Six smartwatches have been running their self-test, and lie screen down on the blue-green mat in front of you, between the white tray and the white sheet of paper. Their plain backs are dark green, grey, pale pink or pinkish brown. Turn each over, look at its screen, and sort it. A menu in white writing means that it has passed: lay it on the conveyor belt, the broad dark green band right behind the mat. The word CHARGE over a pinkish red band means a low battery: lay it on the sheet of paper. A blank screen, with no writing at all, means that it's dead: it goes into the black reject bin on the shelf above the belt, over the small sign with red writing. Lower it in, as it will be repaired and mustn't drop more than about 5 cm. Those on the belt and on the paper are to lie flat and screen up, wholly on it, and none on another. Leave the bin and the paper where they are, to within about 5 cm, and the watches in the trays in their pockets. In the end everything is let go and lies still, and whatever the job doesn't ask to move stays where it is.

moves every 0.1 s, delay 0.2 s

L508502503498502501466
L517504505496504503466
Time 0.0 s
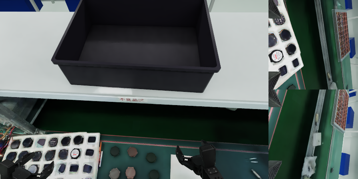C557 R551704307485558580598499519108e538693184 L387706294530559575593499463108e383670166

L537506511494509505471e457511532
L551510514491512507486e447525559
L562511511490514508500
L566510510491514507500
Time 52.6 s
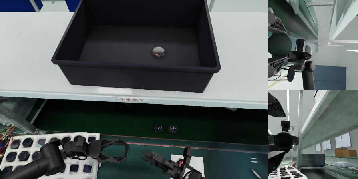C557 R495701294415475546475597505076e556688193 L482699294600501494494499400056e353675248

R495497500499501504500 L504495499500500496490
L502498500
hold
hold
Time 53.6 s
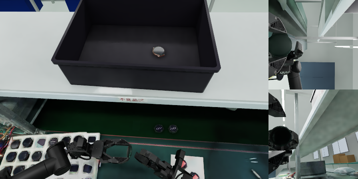C557 R488698294419469549466594503076e550691191 L485695293599491492491500400056e358680247

R486495501
R492497501
R496498500
R498499500500501500460
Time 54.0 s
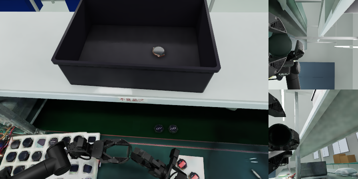C557 R482696295419469549466594503076e547692191 L485695293599491492491500400056e358680247

R498499500500501500460
R499500499499500500460
R500501500499500499460
R500501499500500499460 L500500499500501500519
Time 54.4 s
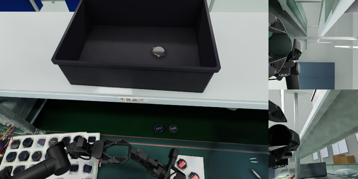C557 R482695295419468550465594504054e546693190 L485695293599491492492500400056e358680247

R500501499500500500460 L500500499500501500519
R510501500501500499490e510495501 L490497500500500501517
R521499500502501498490e516493501 L480494502500499502507
R526480503508503488490 L458496505500496511500
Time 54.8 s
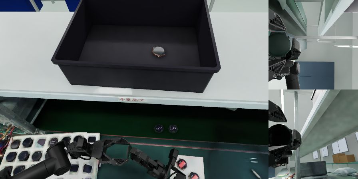C557 R482696295419469550466594504054e547692190 L485694292599491491491500400069e356678247

R525461505514506481490 L443498505499493519500
R524445506518507478490 L443499505499492521500
R522445505518507477490 L453500502499492520500
R521442506519507476490 L467501500499494515500
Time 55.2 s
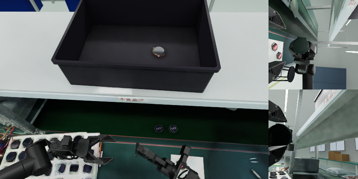C557 R492686297417478551485597518054e554687187 L467693295600508499499498400073e343662244

R520442507519507476490 L479500500500497510500
R519439507519506476490 L490501500500499505500
R519437508519507476490 L496500501
R517433509520507476490
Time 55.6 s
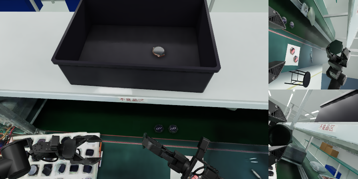C557 R500664300417493556520589541054e562681186 L455693296596527506506498400073e334644240

R515431510519506476490
R513430511518506477490
R512430511518506478490
R509430511517505480490
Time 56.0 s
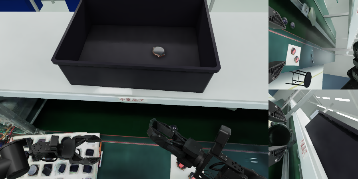C557 R507638304423506564551565556054e576669195 L455693296596527506506498400073e334643240

R509429512516506481490
R507430516515506480490
R505430519514506480490
R501438532509506480490
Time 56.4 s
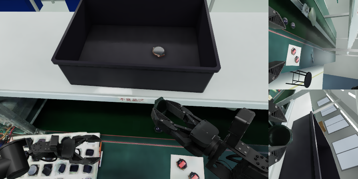C557 R511611309431513572571534562054e589647206 L455693296596528506507498400073e334643240

R496447543505507480490
R490466555498508483490
R486482562493508486490
R484501566489508488490
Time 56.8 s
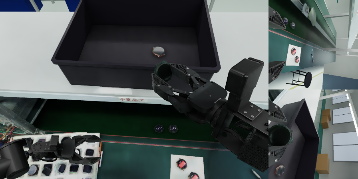C557 R512588324444523579582506557054e591612217 L455693296596528506507498400073e334643240

R482511566487507490490
R484523564486507492490
R485531562485507492490
R487542556485506492490
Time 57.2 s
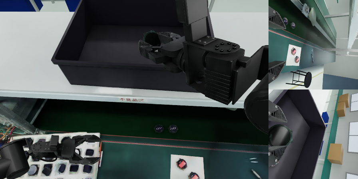C557 R506587350457543580588501547054e574581232 L455693296596528506507498400073e334643240

R488548552486505493490
R491557544487505494490e455505549
R492562538488504494490
R493562532488503495490
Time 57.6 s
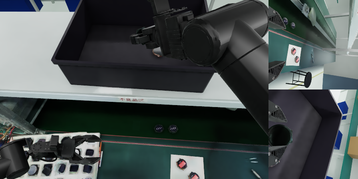C557 R501603372469562572592500540054e553572252 L455693296596528506507498400073e334643240

R493559529489503496490
R495549524491503497490
R496541520492502497490
R498527515495501497490
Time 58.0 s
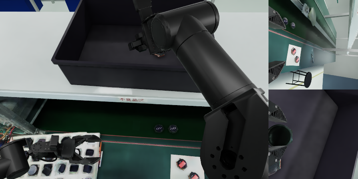C557 R498626384476574563594501535054e537578268 L455693296596528506507498400073e334643240

R498519510497501498490
R500509505e494510508
R500504501e501506503
R497500500
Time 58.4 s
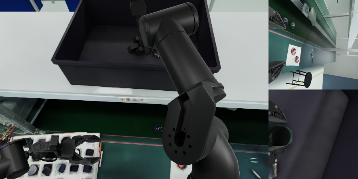C557 R498636390479579558594500534054e526585276 L455693296596528506507498400073e334643240

hold
hold
hold
hold
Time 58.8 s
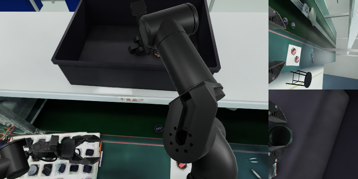C557 R498637390479579558594500534054e526586277 L455693296596528506507498400073e334643240

R499500499500500500518
R499500500500500500518
R500499500500500500516
R501499500500500500507
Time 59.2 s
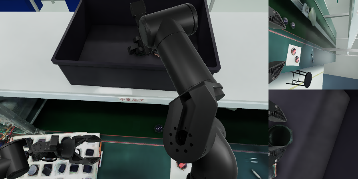C557 R497637390479579558594500534059e527586277 L455693296596528506507498400073e334643240

R501493496501500501500
R502485492503499501500
R504466485507498503500
R504452478509498504500e546482473
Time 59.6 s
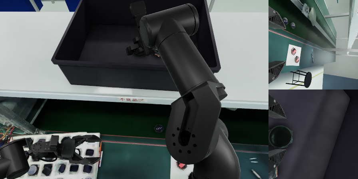C557 R498636389479579558594500534070e529585275 L455693296596528506507498400073e334643240

R505442472510497505500e547484468
R502439470511496506500
R505440467512496505500
R506443464512496505500
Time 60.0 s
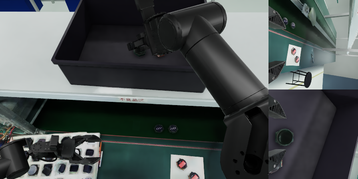C557 R500618380473570566593501537070e546579265 L455693296596528506507498400073e334643240

R509448458513496506500
R510453454513495507500
R512462447513494507500
R514468444514494507500
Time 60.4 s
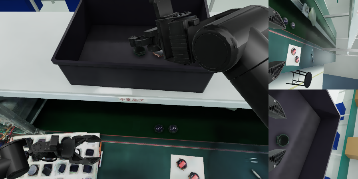C557 R503597365464555575591501542070e563578249 L455693296596528506507498400073e334643240

R515478440513494508500
R516484439513493508500
R516489440513493507500
R515491441513493508500
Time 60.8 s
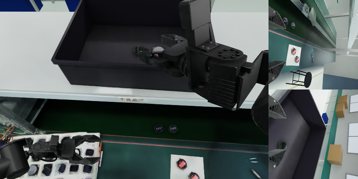C557 R508587342453537580586502550070e582591230 L455693296596528506507498400073e334643240

R512493450510494506525
R511494459508496505525
R507494471507497504519
R505496481505498503507
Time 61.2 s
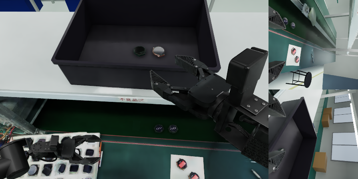C557 R513584320443520580581501558082e592612216 L455693296596528506507498400073e334643240

R502498491
R501498497
hold
hold
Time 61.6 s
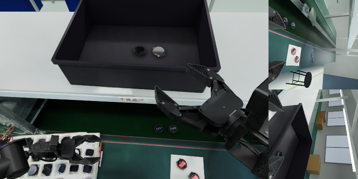C557 R515583314441514579580501560095e593621212 L455693296596528506507498400073e334643240

hold
hold
hold
hold
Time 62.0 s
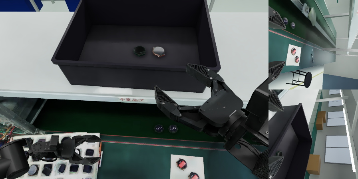C557 R515583314440514579580501560095e593621212 L455693296596528506507498400073e334643240

hold
hold
hold
hold
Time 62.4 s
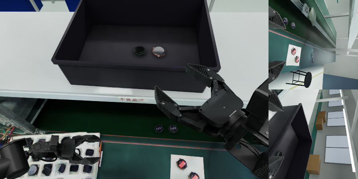C557 R515583314440514579580501560095e593621212 L455693296596528506507498400073e334643240

hold
hold
hold
hold
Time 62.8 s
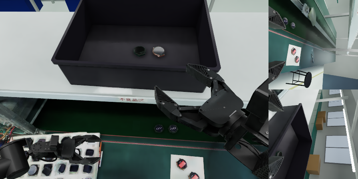C557 R515583314440514579580501560095e593621212 L455693296596528506507498400073e334643240

done
